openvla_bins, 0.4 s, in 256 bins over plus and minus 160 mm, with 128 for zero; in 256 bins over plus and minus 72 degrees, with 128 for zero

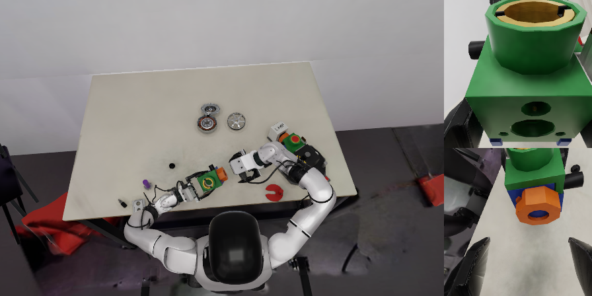R 50 82 935, -66 43 62, -40 -90 19, 75. L -47 121 976, 89 -45 10, 45 89 5, 63. Camera 1049, 0 -50 -87

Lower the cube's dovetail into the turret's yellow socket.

118 129 131 138 124 126 230 128 128 128 128 128 128 152
